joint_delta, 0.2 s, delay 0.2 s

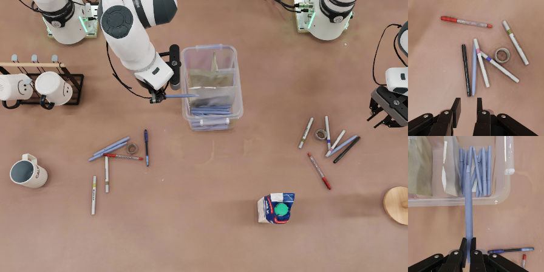R joints -65 -32 102 -118 46 120 -78, 402 -107 197, -3 13 -99, 100 4 -2, 8. L joints -6 -3 12 -145 -14 147 73, 481 565 158, 11 -14 -98, -82 -57 -1, 25. Camera 860 38 1059, -35 -1 -94, 1 100 -2

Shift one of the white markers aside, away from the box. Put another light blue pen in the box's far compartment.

R345300624849417279679492 L431724469689596489249501
